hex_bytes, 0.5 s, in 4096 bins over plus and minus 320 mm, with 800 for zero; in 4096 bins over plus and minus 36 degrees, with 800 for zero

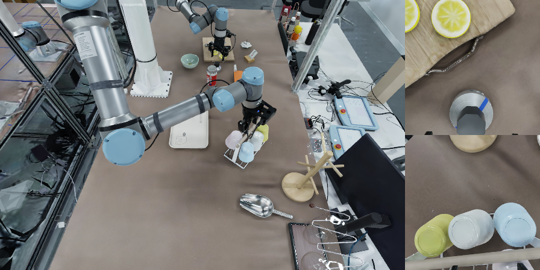R 227 779 599, 15 99 2, -71 12 -70, 70. L 113 906 1324, -3 100 -6, 83 -1 -55, 87. Camera 1000, 0 81 58, 100 0 0

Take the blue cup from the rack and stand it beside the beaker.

85C8A47CC7FC75A76A347800800800800800800000
